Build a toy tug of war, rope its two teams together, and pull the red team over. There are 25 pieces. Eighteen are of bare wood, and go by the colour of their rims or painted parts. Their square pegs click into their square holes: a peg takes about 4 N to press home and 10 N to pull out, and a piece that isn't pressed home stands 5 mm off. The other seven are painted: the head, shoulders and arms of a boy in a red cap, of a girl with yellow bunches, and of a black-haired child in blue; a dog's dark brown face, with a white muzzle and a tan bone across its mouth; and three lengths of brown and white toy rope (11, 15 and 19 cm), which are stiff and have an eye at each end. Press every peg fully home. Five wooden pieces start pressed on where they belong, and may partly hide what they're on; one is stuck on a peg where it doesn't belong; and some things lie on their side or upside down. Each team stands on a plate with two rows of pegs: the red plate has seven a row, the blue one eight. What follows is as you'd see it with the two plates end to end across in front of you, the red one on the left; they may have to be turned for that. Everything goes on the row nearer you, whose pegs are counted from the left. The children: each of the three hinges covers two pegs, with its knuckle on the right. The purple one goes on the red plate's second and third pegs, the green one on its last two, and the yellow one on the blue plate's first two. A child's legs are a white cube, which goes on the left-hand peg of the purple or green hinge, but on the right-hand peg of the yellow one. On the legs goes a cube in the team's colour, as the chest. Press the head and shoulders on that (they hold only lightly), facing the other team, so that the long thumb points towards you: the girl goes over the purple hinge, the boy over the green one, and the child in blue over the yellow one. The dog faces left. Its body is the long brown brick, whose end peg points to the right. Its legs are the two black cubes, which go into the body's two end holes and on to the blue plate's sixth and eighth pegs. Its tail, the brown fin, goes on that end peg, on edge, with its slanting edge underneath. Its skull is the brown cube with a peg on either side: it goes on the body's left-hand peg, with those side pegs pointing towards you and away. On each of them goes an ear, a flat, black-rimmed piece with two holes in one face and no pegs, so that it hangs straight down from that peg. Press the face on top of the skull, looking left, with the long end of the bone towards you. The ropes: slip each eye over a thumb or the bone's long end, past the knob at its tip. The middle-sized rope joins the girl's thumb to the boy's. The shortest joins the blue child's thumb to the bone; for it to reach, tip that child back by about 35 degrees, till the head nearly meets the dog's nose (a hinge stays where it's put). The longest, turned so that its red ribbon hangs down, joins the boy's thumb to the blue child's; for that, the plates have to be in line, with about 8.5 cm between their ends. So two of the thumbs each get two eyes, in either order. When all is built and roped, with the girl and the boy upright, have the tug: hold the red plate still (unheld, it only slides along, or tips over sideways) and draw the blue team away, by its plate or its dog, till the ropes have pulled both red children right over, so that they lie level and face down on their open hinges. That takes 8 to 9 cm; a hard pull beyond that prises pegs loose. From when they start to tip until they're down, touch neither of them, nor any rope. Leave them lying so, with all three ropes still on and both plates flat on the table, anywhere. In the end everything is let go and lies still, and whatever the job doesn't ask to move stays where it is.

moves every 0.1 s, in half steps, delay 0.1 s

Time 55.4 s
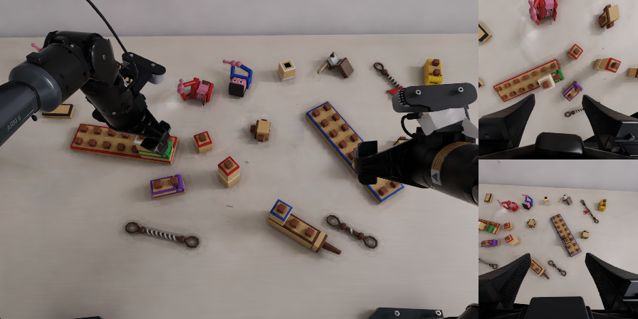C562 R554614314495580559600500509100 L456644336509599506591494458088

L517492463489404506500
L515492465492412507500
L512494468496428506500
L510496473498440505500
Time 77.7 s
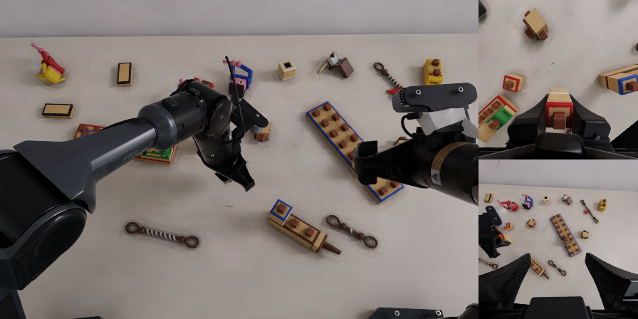C562 R554614314495580559600500509100 L492654328511599507564498423031

L467400522506498498490
L452424532506490500490
L436440541506484500490
L403458557506472500490
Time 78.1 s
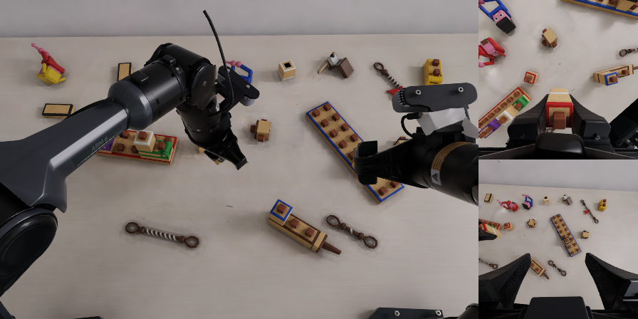C562 R554614314495580559600500509100 L487642332513599509567498426031

L377468568504464501490
L352476568504456501490
L339482560503452501490
L338484545503452501490
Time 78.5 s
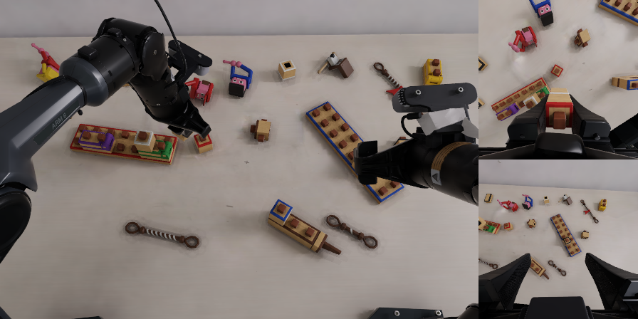C562 R554614314495580559600500509100 L466640343511599513582499443031

L339488537501454502490
L346488526501456502490
L347488517503456501490
L363492509503460503490
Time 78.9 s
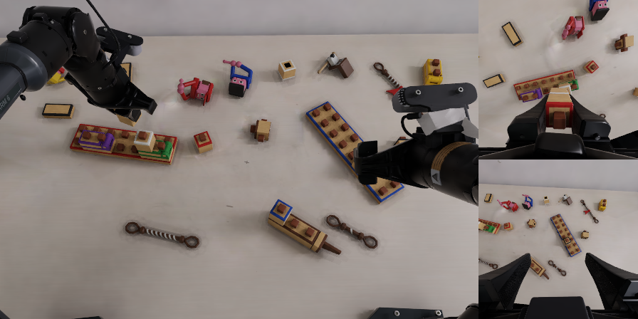C562 R554614314495580559600500509100 L441640349507599515594498465031

L377494506505464502490
L402506511508474504490
L422516512510480503490
L444536509507488502490
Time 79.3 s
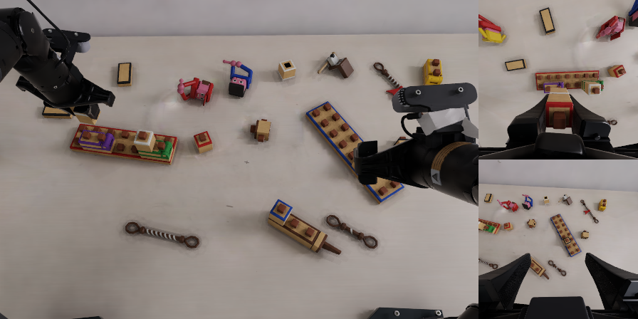C562 R554614314495580559600500509100 L424642350504598517598500481031

L461554505504494501490
L477560495498498501490
L488556489494500500490
L493532492
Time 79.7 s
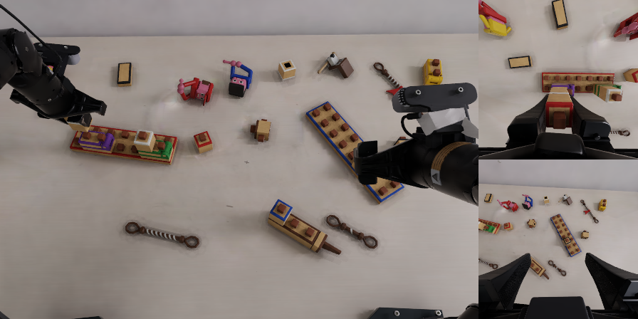C562 R554614314495580559600500509100 L420651349503599517599500484031

L493514498
L494502502
L494500502
L494500500
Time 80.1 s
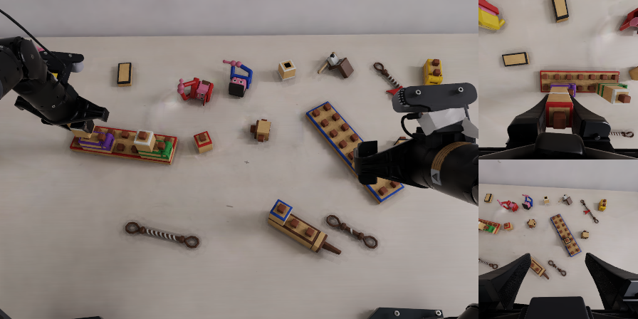C562 R554614314495580559600500509100 L420653349503599516599500484031

L494500500
L494500500
L494500500
L494498500
L496500499
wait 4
L496502499503498501490
L495506498
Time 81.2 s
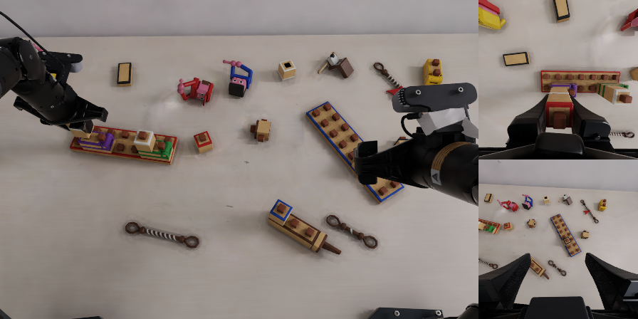C562 R554614314495580559600500509100 L419653349503599516599500484031

L495508498
L496508499
hold
hold
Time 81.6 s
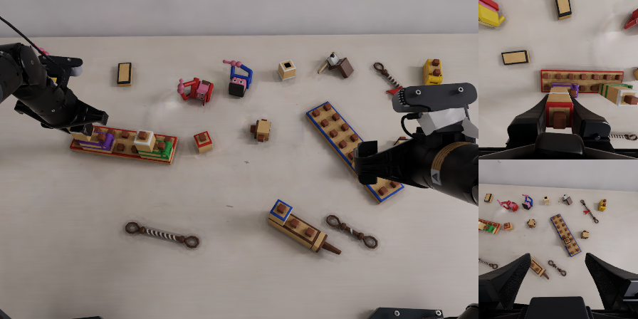C562 R554614314495580559600500509100 L419655349502599517599500485031

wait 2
L500502500
L502504499
L503508501
L503510501
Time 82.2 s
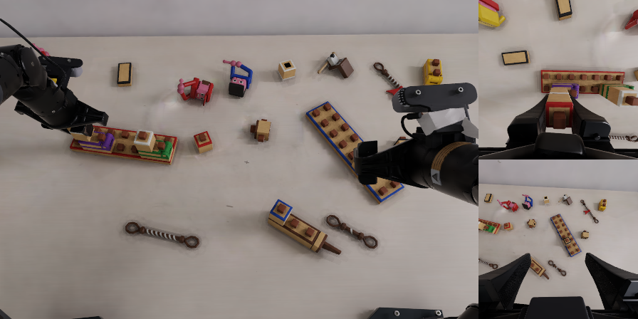C562 R554614314495580559600500509100 L419655349502598518599500485031

L501510502
L502512499
L502522493494502500490
L504532486491502499490
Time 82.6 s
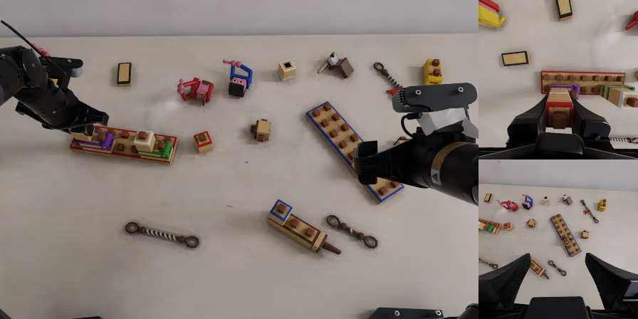C562 R554614314495580559600500509100 L419656349502598518599500485031

L505540477485502499490
L505548466480502498490
L506550462478500499490
L506548458478502497490
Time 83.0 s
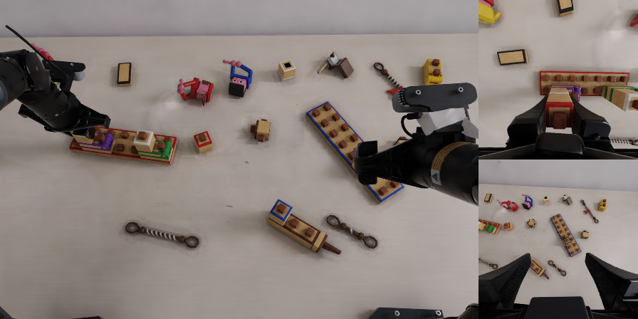C562 R554614314495580559600500509100 L419658349502599517599500485031

L505548458478502497490
L505546460478502499490
L505528477487500498490
L502510495497500499490
L502504499500500500490
L503500501502500499490
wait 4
L503502501500500500526
L503500501500500500526
L503500501500500500522
hold
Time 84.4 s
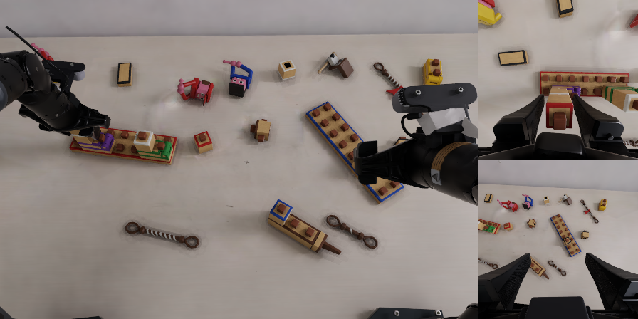C562 R554614314495580559600500509100 L419658349502598518599500485056

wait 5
L499484490496500499500
L500468481491500499500
L500446483493500498500
L500426487
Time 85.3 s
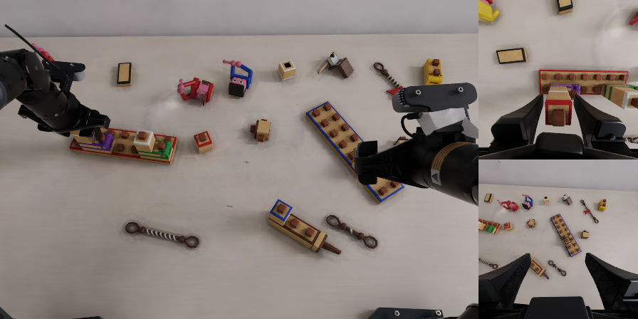C562 R554614314495580559600500509100 L419656347503599514599499484057

L502412495
L506408498
L513412506506492500500
L519416512511486501500
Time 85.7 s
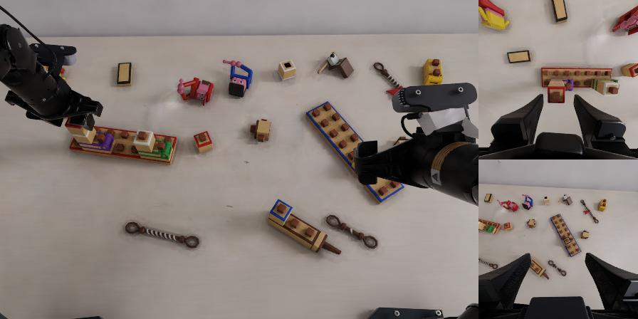C562 R554614314495580559600500509100 L420643347504599515599498485057

L545436520513474500500
L568450525512464498500
L606466525513456495500
L632474526514450493500
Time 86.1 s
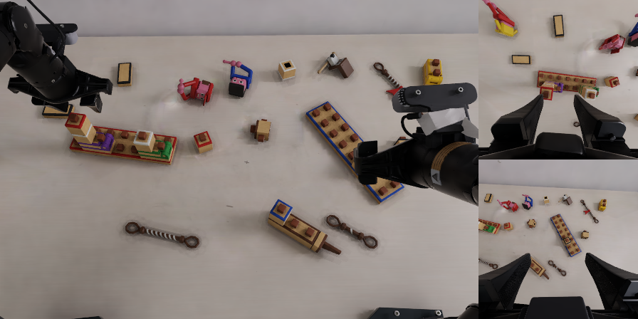C562 R554614314495580559600500509100 L431636351503598520600497503057

L651482520516452490500
L658486517519454489500
L646496507515462488500
L633500500513468489500
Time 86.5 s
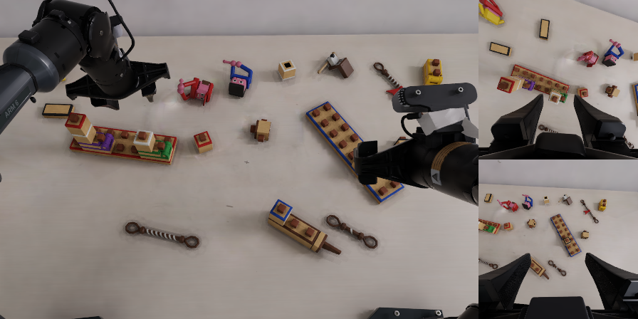C562 R554614314495580559600500509100 L457635352502596527596491527057

L607506497508478493500
L589510495505486496500
L559526494497490503500
L540542494488494508500
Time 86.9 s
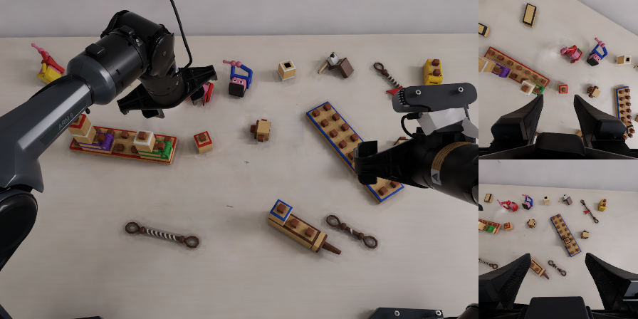C562 R554614314495580559600500509100 L473638350502596528593488535057

L533568503483496512500
L534590512484496514500
L525594512487498513500
L518590509493500509500
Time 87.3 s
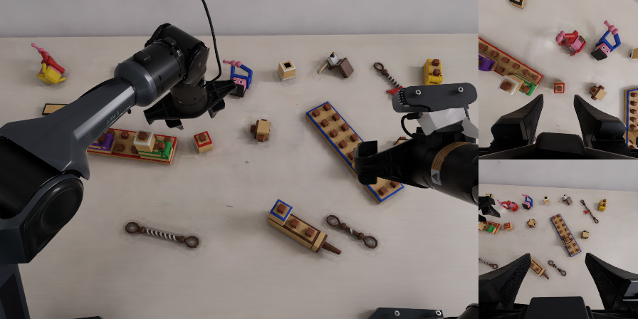C562 R554614314495580559600500509100 L478652351495598518592497538057

L504568505496500506500
L498552507499500504500
L497530503
L497514503
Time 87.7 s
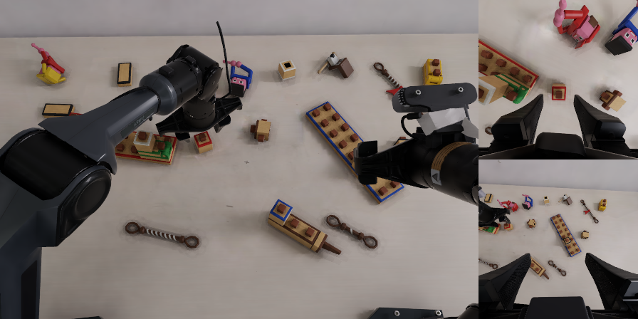C562 R554614314495580559600500509100 L479662351493599515592501539057

L497502503
hold
hold
hold
hold
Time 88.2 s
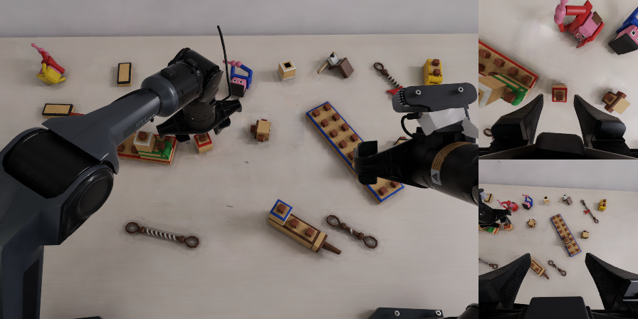C562 R554614314495580559600500509100 L478663351493599515592501539057

hold
hold
hold
hold
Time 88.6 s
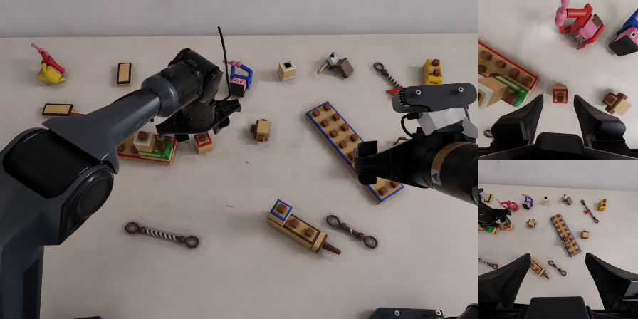C562 R554614314495580559600500509100 L478663351492598516592501539057

L505514507504502499500
L507528514505502496500
L503542514
L497552510500500500500
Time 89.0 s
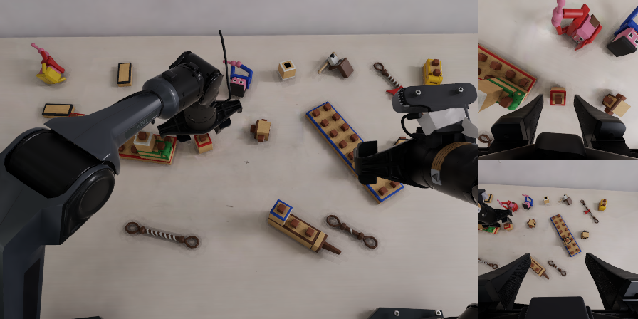C562 R554614314495580559600500509100 L479665353494598518593499538057

L491548503
L490542501495498504500
L492524501
L494512502
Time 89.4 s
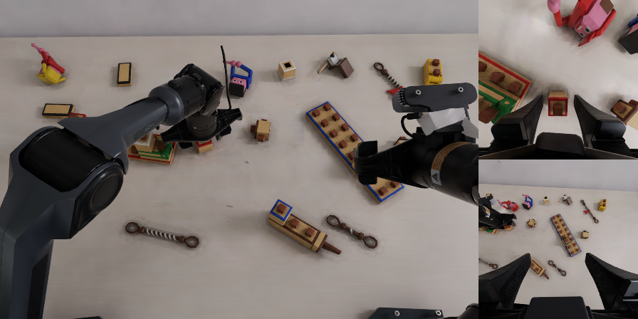C562 R554614314495580559600500509100 L478672352492598516593501537057

L497502503
L498500505
L498500505
L498500505
L498500505
L498500505
L497500503
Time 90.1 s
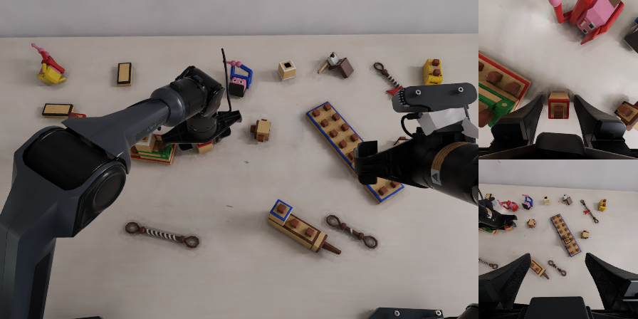C562 R554614314495580559600500509100 L478673352492598516593501537057

L497498503
L496500501
L496500501
L496500501
L496500499
L496500499500500500460
L496500499500500500460
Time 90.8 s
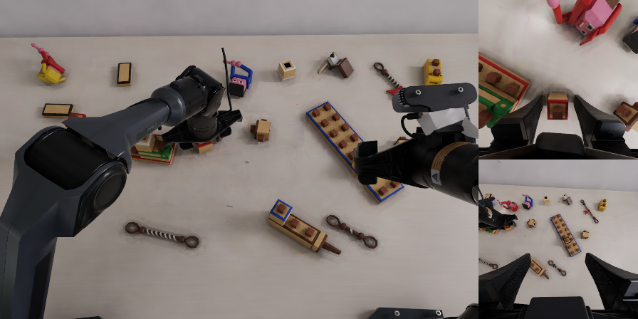C562 R554614314495580559600500509100 L479673353492598516593501537042

L496500499500500500460
L496500499500500500469
L496500499500500500469
L496500499500500500469
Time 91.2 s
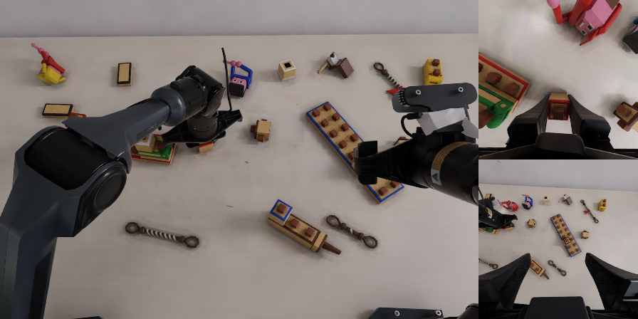C562 R554614314495580559600500509100 L479673353492598517593501537031

L496500499
L496500499
L496500499
L496500499
L492484494496500501490
L487470487493500505490
L490444491495504504490
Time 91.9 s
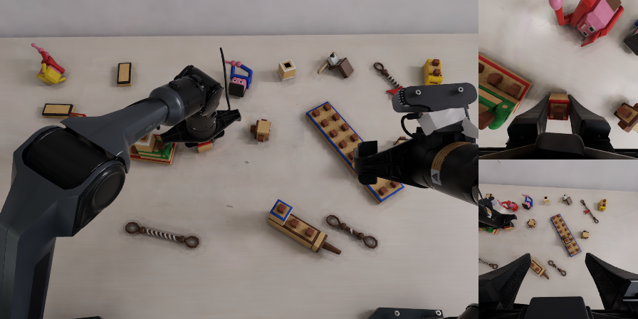C562 R554614314495580559600500509100 L477672352492598516592502538031

L497424497500508500490
L486414503502524499490
L472414503501540497490
L448420497499548498490
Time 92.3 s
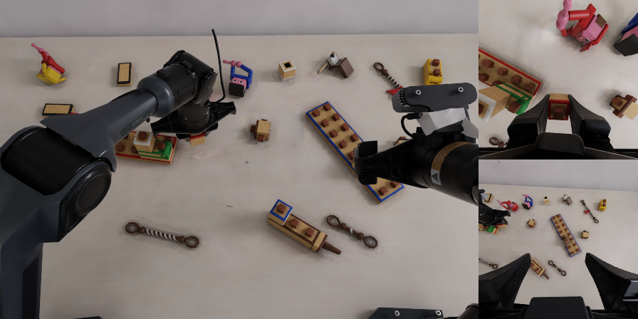C562 R554614314495580559600500509100 L473661353492598517596503528031

L430428486497548497490
L427440479496546499490
L434446474497544499490
L444452473499540498490
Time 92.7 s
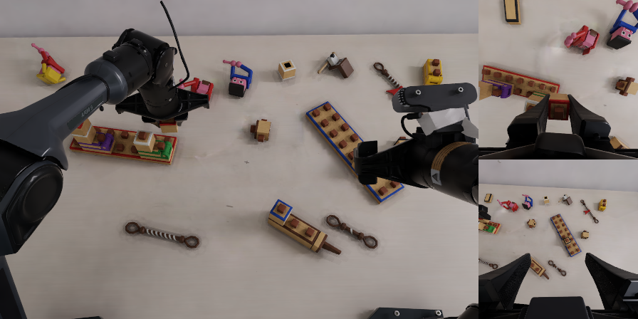C562 R554614314495580559600500509100 L460651351497598518600503503031

L450456471499538496490
L461468480502528495490
L472476486504518494490
L487500487502510495490
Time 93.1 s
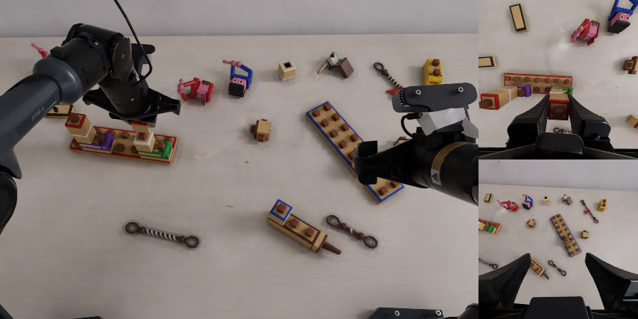C562 R554614314495580559600500509100 L451646347500598518599502487031

L499518490499504496490
L506514494
L510504499
L511500502
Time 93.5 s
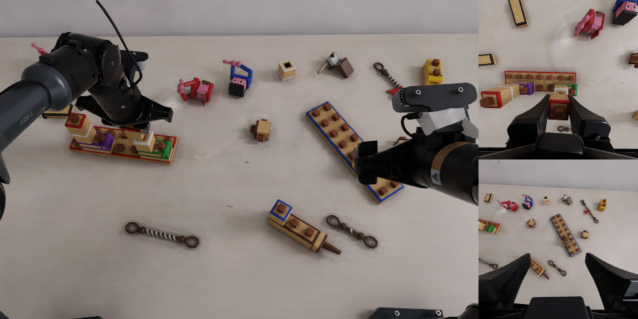C562 R554614314495580559600500509100 L449648346501599517599502486031

L511498502
L511498502
L511498502
L511498502
L511498502
L510498503
L508498504
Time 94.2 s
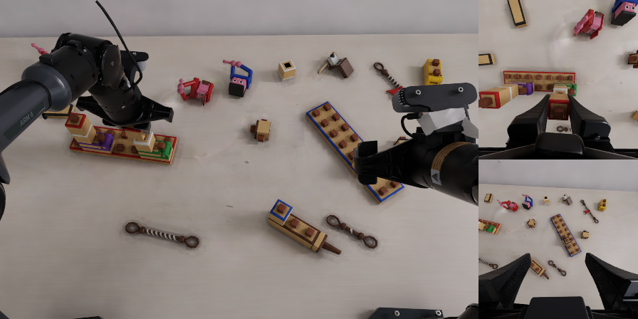C562 R554614314495580559600500509100 L450648346502599517599501486031

L505498502
L503498503
L503498503
L501498504
L501498504
L503498503
L503498503
L501498504
L501498504
L501498504
L503502503502498499490
L505504502503496501490
L504508501
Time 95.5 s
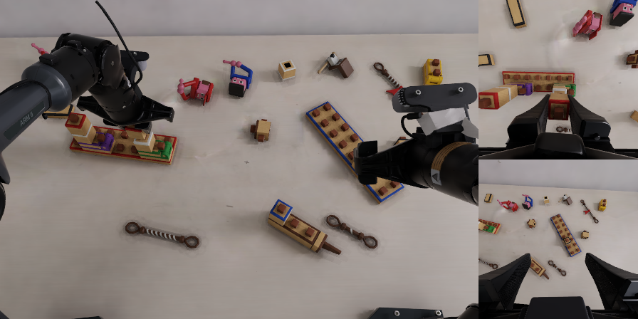C562 R554614314495580559600500509100 L450648346502598518599500486031

L502512499
L501512496
L499510496
L499510496
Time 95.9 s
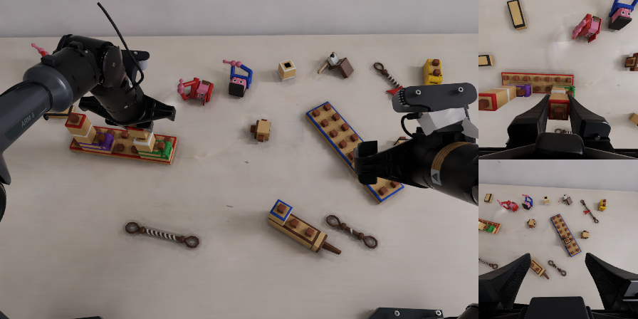C562 R554614314495580559600500509100 L451648346503598519599500487031

L499508496
L499508496
L499508496
L499508496
L501508496
L499508496
L499504496
hold
